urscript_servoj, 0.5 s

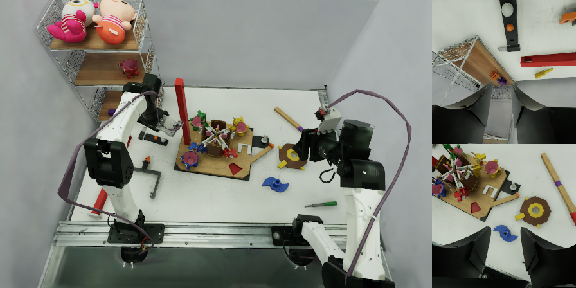R joints -5 52 72 -58 -22 -10, 230 -267 299, 77 30 -56, 32 -95 -7, 48. L joints -9 108 101 -72 -5 107, 408 293 166, 20 5 -98, -89 43 -16, 32. Camera -160 31 953, 51 -2 -86, 1 -100 3
servoj([-0.0900, 0.9061, 1.2638, -1.0178, -0.3795, -0.1748]) # right
rq_move(114) # right
servoj([-0.1614, 1.8796, 1.7563, -1.2611, -0.0828, 1.8706]) # left
rq_move(160) # left

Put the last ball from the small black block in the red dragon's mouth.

rq_move(112) # right
servoj([-0.1728, 2.0540, 1.7317, -1.2291, -0.0461, 1.9314]) # left
